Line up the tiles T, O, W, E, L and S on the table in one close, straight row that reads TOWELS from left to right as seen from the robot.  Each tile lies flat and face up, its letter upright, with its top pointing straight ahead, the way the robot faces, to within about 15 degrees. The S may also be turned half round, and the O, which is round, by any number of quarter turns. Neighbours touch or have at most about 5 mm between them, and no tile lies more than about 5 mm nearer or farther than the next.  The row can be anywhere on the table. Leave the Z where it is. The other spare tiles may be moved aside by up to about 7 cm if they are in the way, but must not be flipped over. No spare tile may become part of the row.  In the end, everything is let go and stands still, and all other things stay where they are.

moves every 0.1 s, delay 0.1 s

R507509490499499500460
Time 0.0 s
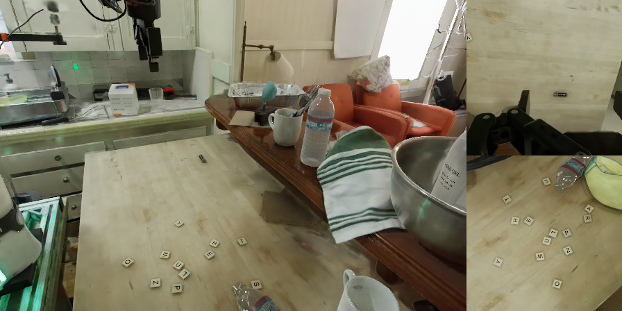C528 R446528425492598516448482583089e355462343

R513519480498498499460
R516521477498498499460
R521526472499498498460
R524527470499497498464
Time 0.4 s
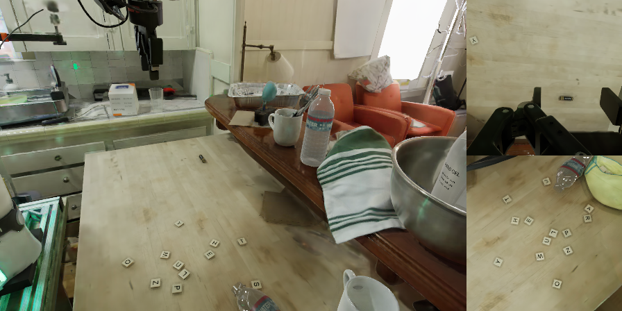C528 R449533420491599514447483583057e356462343

R525530467498497497474
R519522476499497498484
R519522476499497498494
R521523474499497497500
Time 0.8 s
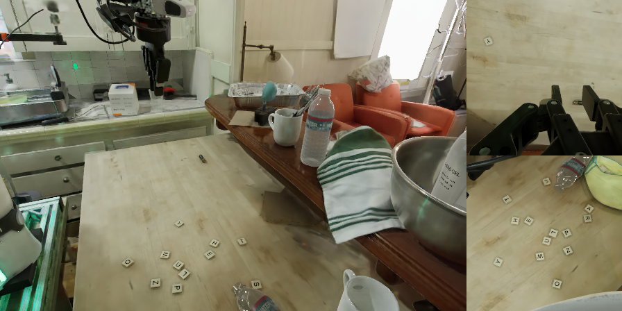C528 R454541412491599513446484583030e357462343

R524527469498497497500
R519522476499498497500
R519523476499497498500
R521525474498497497500
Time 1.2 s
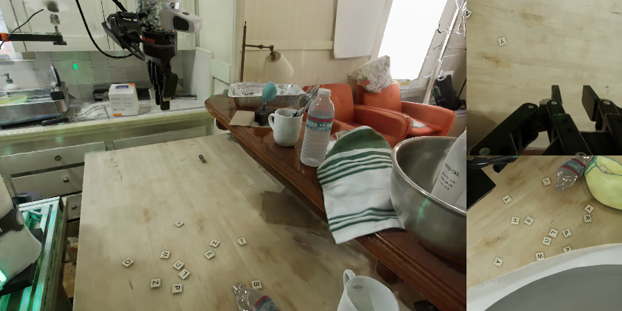C528 R459548405492599512444486582030e359461344

R524528469498497497500
R519522476498497498500
R519523475498497498500
R521524474498497497500
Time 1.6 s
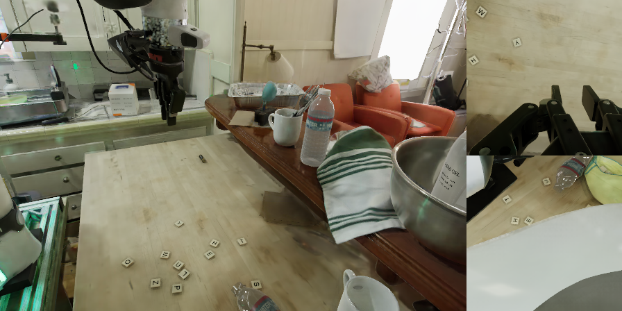C528 R464555398493599510443488581030e361461345

R524528470498497497500
R519522476499497498500
R519524475499497498500
R521525473498497498500
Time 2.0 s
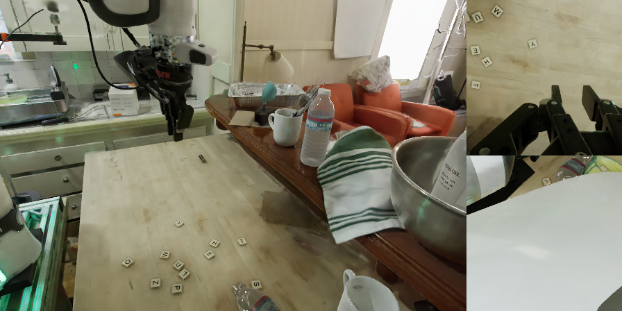C528 R469562391494599508442490580030e365460346

R524529469498497497500
R519523476498497498500
R519525475498497498500
R520526474498496497500
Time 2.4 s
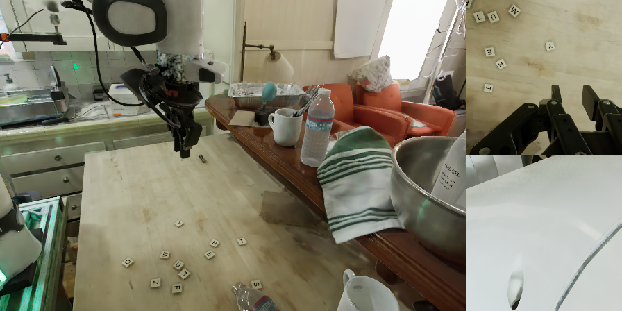C528 R473569384495600507440491580030e370460348

R521527472498496497500
R521530470497496497500
R521530471497496497500
R517523478498497498500
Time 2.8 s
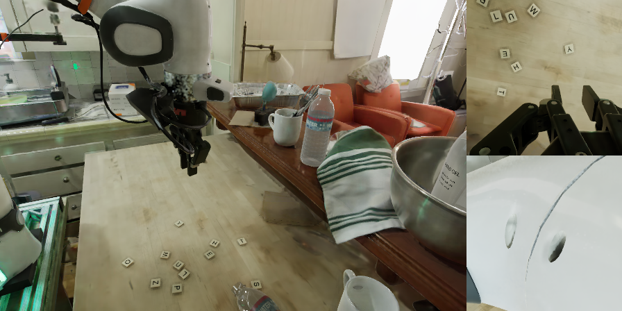C528 R478577376496600505438494578030e375460349

R515521481498496498500
R514517484498496498500
R513514485497496497500
R512513486497496497500
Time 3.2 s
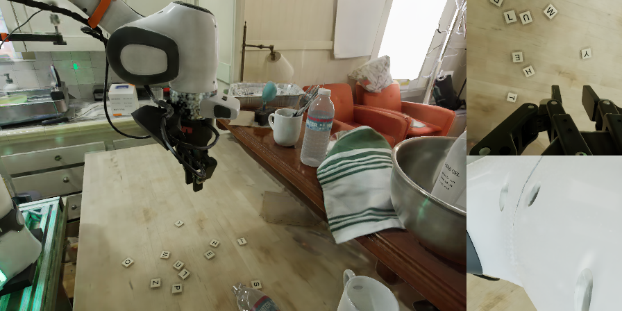C528 R481583372497600503437495577030e381460351

R511512488498497497500
R509511489498497497500
R508509490498497498500
R506509491498497498500
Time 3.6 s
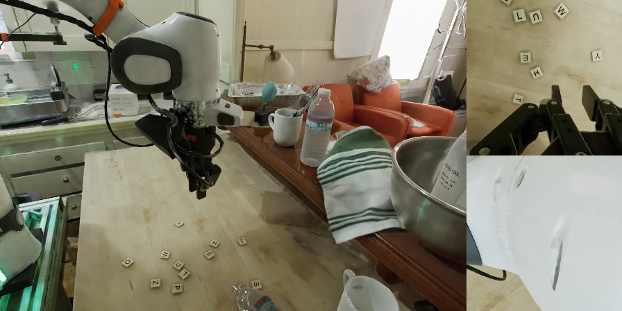C528 R483586370498600501435498576030e383460352

R506509493498497498500
R506510493499497497500
R505508494499498498500
R504505494499498498500
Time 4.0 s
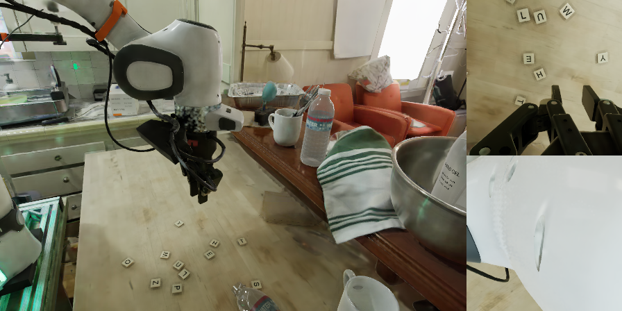C528 R484589370498600500434499575030e385461353

R504502494
R504501494
R504500495
R504500495
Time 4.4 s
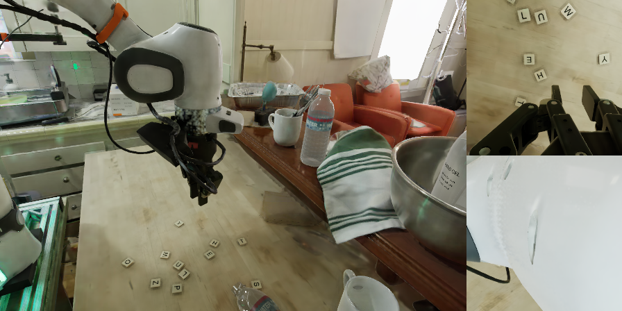C528 R484589369499600500434499575030e386461353

R503501495
R501501497
hold
hold
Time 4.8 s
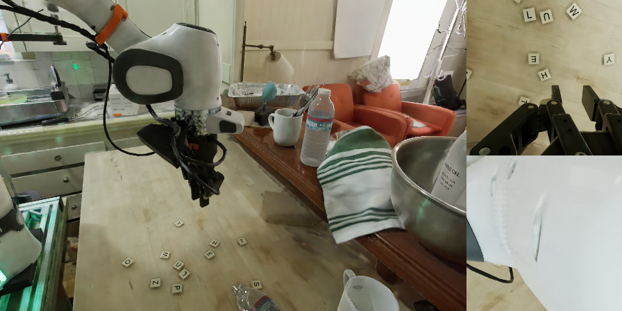C528 R485590368500600500433500574030e386461353

hold
hold
R503513495500500500505
R507526489500500500505
R506526490
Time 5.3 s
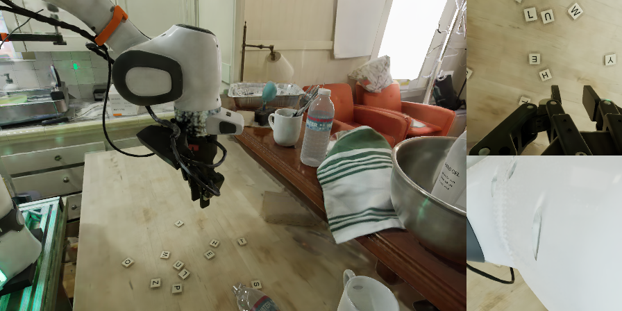C528 R485591367501600499433501574035e387461353

R507533488
R509538488
R508531492
R508531491
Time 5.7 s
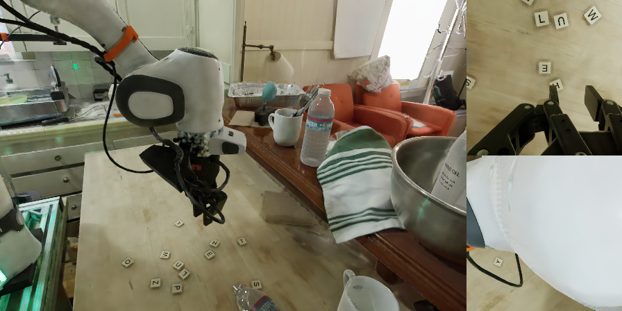C528 R487601363501600498432502574035e394463355

R509529492
R509521495
R509520495
R510518496
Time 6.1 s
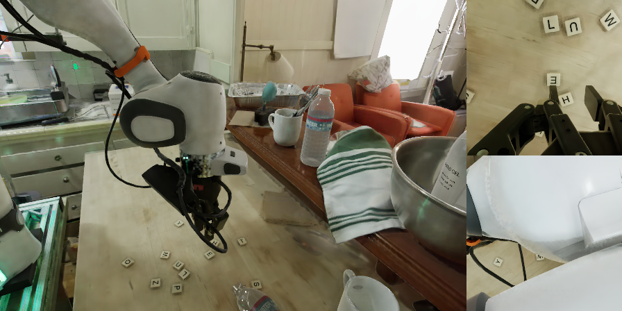C528 R487609360500600498432501574035e401465357

R510515497
R509514498
R508512499
R508511500
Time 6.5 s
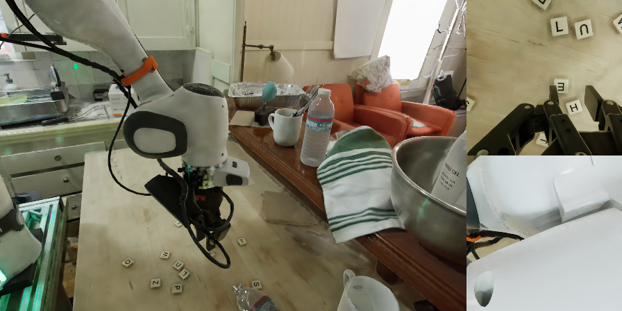C528 R488613358500600498432501574035e405466358

R507509501
R507509502
R506509503
R506509503
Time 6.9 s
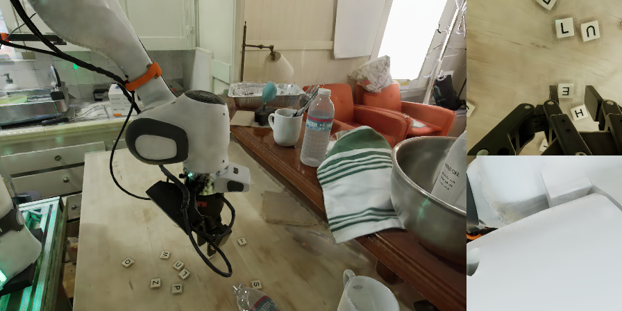C528 R489616357500600498432502574035e407468359

R506507504
R506505504
R506502505
R505501505
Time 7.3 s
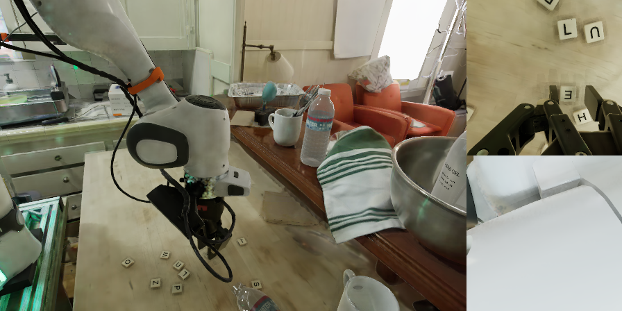C528 R489617357500600498432502574035e409468360

R505501505
R505501505
R504501504
R503501503
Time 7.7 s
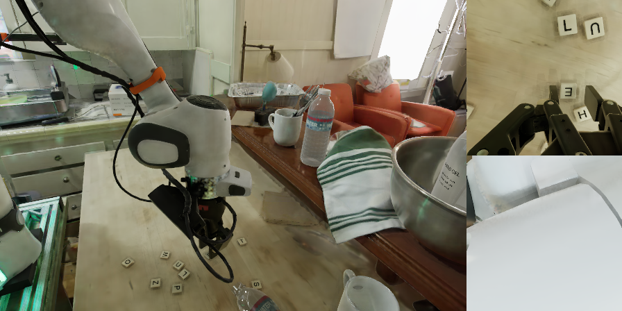C528 R490617358501600499433501574035e409469360

hold
hold
hold
hold
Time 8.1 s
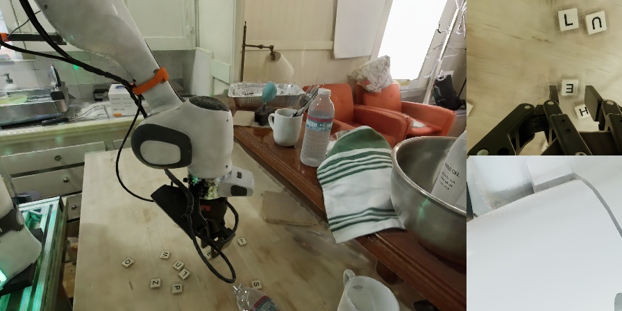C528 R491618358501600499433501574035e410469360

R498499500
R498499500
R498499500
R498499500
R498499500
R498499500
R498500500500499501495
R497502500500499501495
R498504500
R499506500
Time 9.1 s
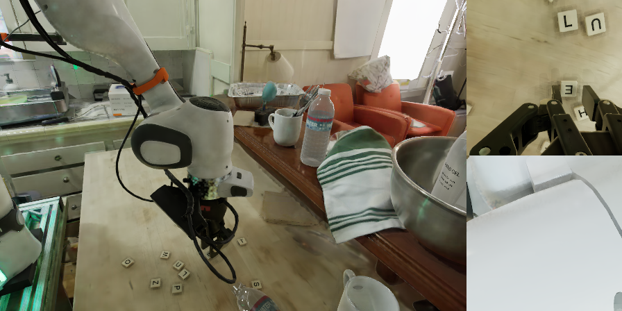C528 R490618358500600499433500574030e410469360

R499507500
R499507500
R500507500
R501507500
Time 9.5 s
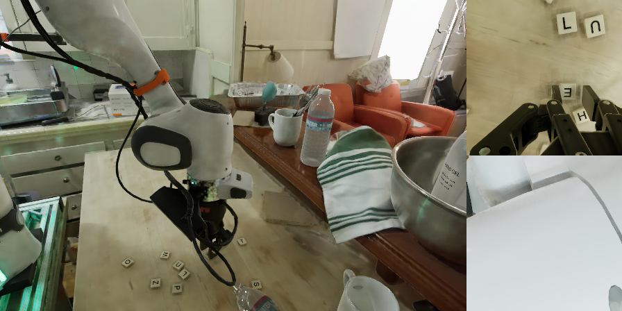C528 R490619358499600500432500574030e411469360

R502506500
R503506499
R504506499
R504506499
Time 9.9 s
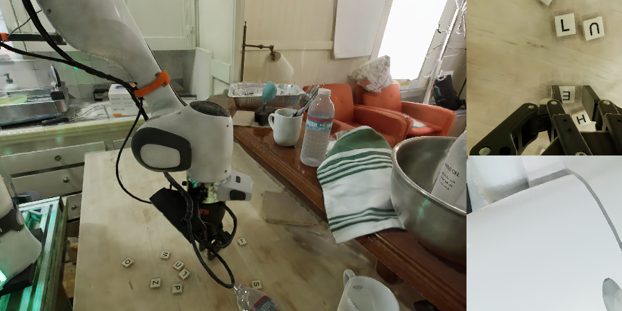C528 R489620358498600500432499574030e411470360

R505505500
R505505500
R506505500
R506504500
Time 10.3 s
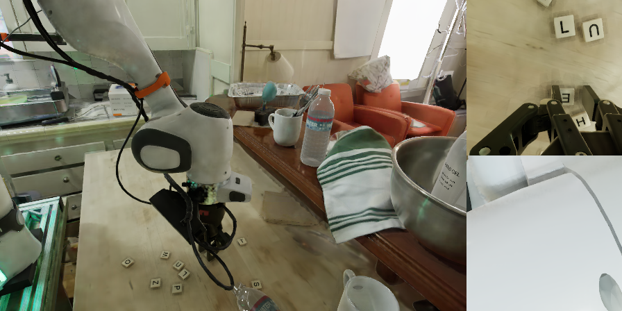C528 R489621358498600500432499574030e412470360

R506504499
R505503499
R504503499
R502502500
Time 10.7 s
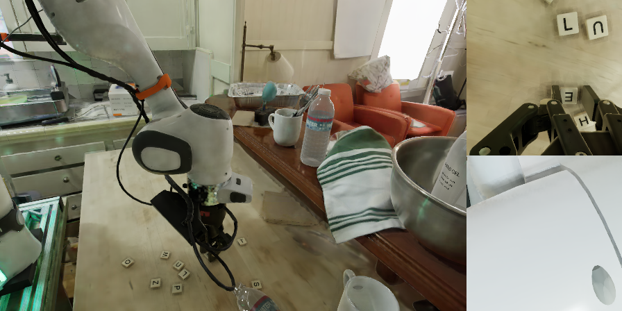C528 R490621358499600500433500574030e413470361

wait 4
R499500500
R499498500
hold
hold
R499498500500499500470
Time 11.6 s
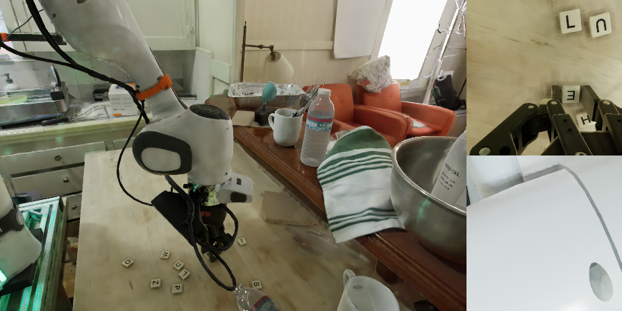C528 R490621358500600500432500574030e413470361

R499498500500499500470
R499498500500499500473
R498498500500500500483
R498494500500500500483
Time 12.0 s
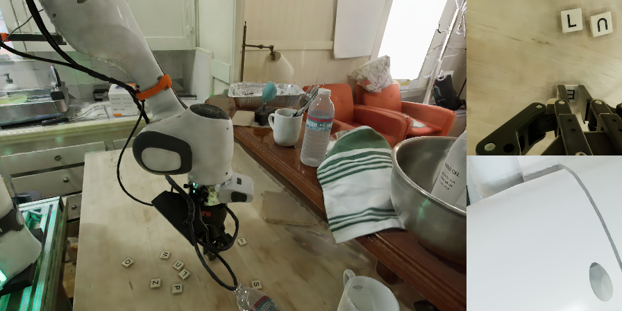C528 R491621358500600500432500573017e412470361

R498490500500500500483
R491481504500502500490
R484473508500505500490
R471471516500507501490
R459472521500507501490
R452476524500507501490
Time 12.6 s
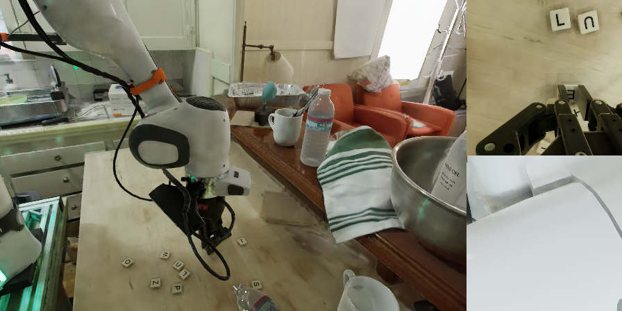C528 R487617361501600499435501576017e407468360

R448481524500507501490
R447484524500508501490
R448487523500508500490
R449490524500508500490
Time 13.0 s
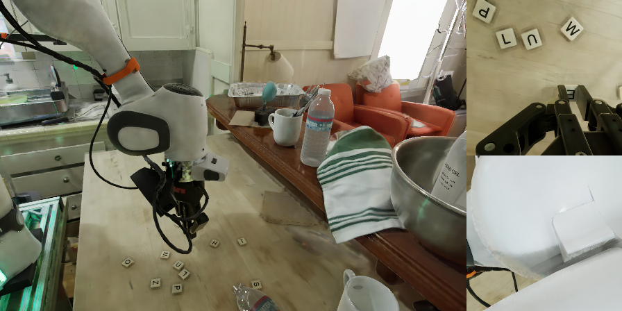C528 R474614369499600499440500580017e397464358

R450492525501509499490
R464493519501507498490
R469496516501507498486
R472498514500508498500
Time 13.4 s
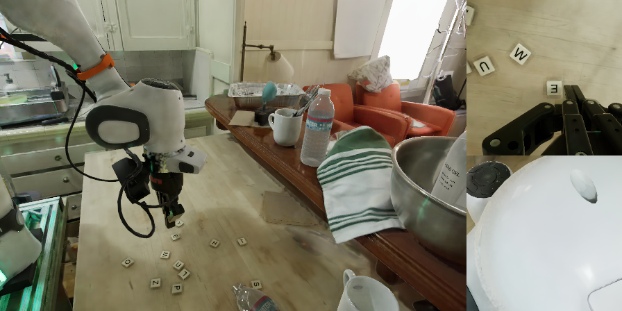C528 R462614375498600500445499584000e390462356

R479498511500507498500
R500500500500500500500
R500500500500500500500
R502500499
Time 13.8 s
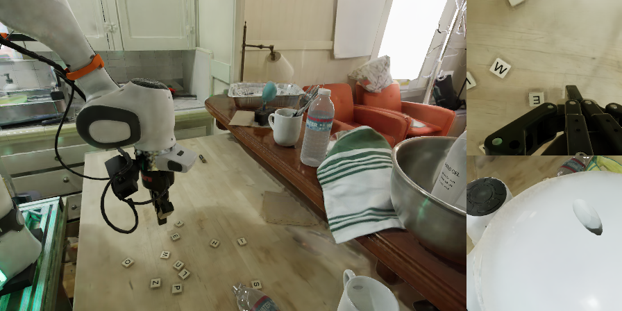C528 R459614377498600500447500585000e388461356

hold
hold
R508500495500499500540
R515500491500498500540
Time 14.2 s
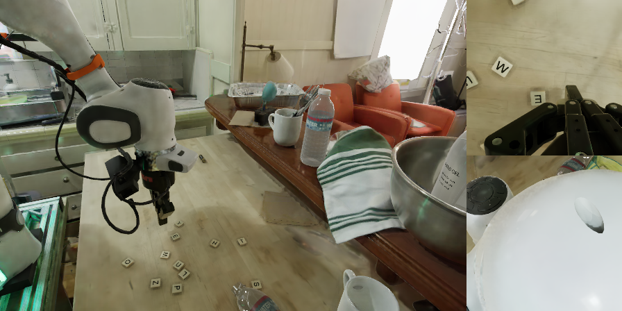C528 R459614376498600500447500585003e389461356

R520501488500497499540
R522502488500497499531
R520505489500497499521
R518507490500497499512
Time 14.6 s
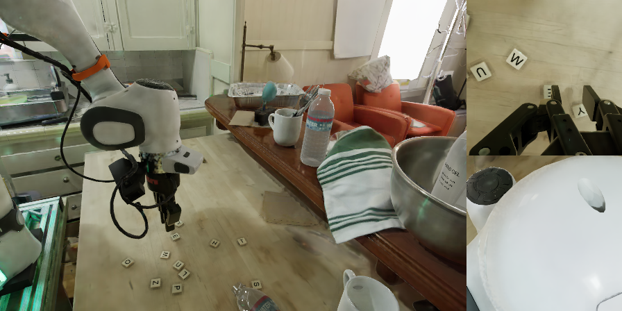C528 R464614373499600500445500583041e391462356

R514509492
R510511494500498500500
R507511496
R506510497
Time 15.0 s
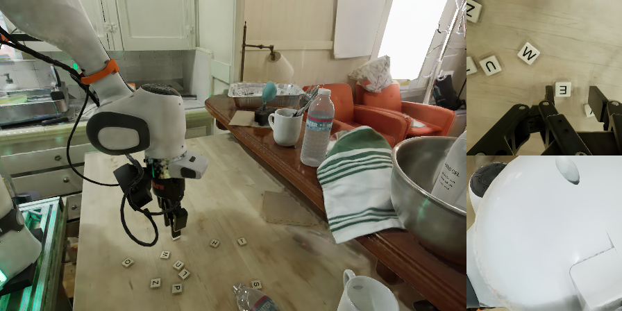C528 R466617372499600500443500582043e395463358

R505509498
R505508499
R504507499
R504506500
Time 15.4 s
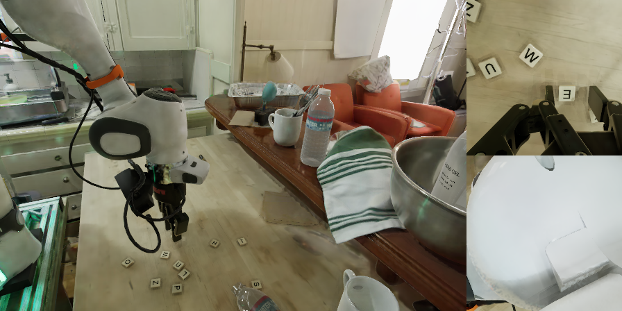C528 R466619371499600499443500582043e397464359

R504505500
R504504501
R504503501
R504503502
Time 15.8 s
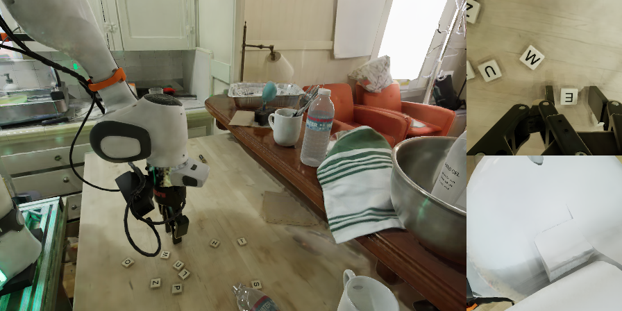C528 R466621371499600499443500582043e399464360

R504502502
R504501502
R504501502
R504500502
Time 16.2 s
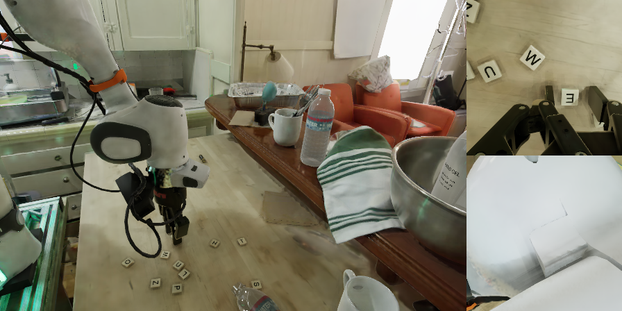C528 R467621371499600499443500582043e399464360

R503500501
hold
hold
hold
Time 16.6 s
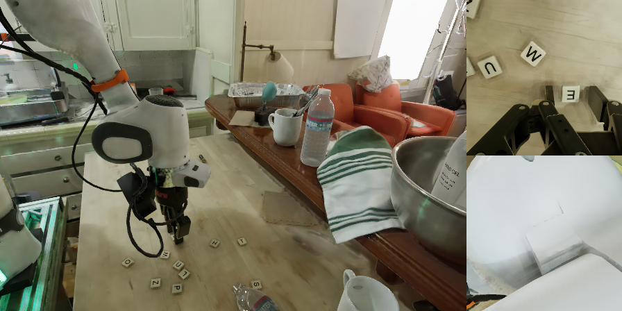C528 R467621371500600500443500582043e400464360

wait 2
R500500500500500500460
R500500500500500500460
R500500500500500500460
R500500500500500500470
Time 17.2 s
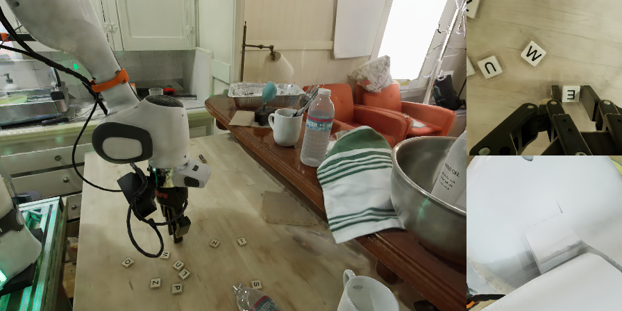C528 R467621371500600500442500582020e400465360

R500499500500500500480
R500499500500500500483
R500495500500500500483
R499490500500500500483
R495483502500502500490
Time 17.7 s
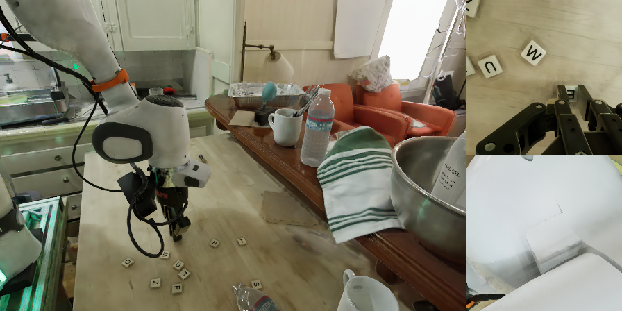C528 R468621372500600500442500582017e399464360

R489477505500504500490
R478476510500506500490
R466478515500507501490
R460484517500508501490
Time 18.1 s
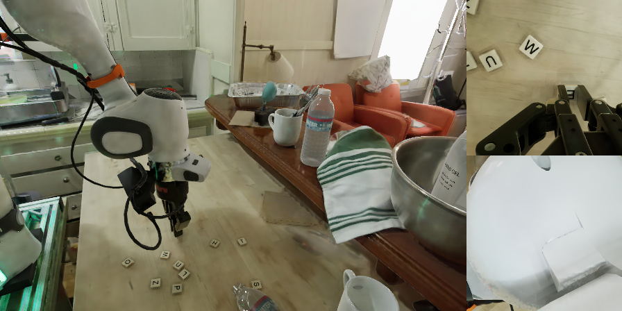C528 R467617374501600500446501584017e395463359

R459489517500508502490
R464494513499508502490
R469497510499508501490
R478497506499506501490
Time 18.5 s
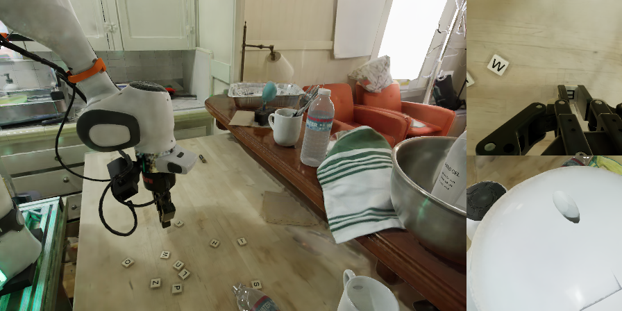C528 R458616379501600500452500588017e390461357

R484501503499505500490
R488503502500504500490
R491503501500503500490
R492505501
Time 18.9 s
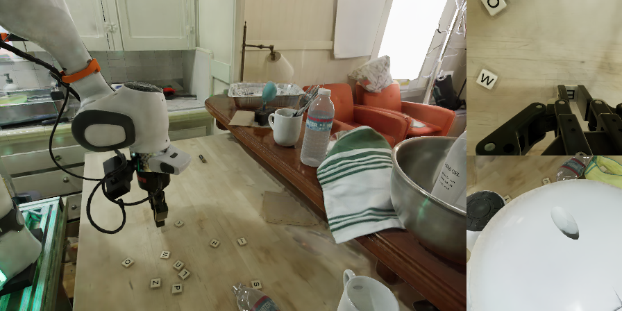C528 R455617379500600500455500589017e389461357

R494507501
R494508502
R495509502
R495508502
